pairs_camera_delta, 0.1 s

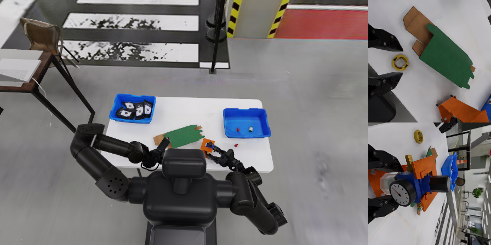R 165 184 1341, -70 -39 60, 67 -65 36, 44. L -107 208 1293, 28 6 96, 79 55 -27, 45. Camera 1323, -1 -50 -86

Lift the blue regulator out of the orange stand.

R: position x=+7 y=+2 z=-1 rotation rx=-0.1 ry=+0.0 rz=+0.0 grip=-44 | L: position x=+1 y=-22 z=-26 rotation rx=+2.8 ry=+1.4 rz=+4.3 grip=-2
